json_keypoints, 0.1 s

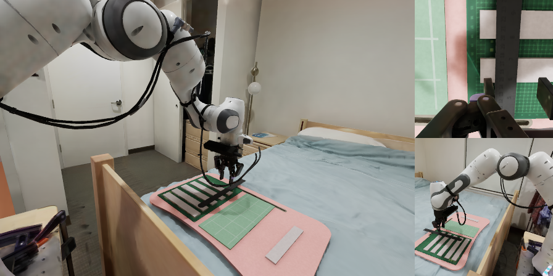R 707 59 87, 0 0 -100, -14 99 0, 45. Camera 156 -421 458, 64 72 -26, 76 -65 7
{"arm": {"points": [706.9, 58.3, 207.2, 711.3, 26.3, 87.1, 702.1, 90.8, 87.3]}}

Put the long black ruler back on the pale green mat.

{"arm": {"points": [705.4, 57.5, 184.0, 709.9, 25.2, 63.9, 700.6, 90.0, 64.0]}}
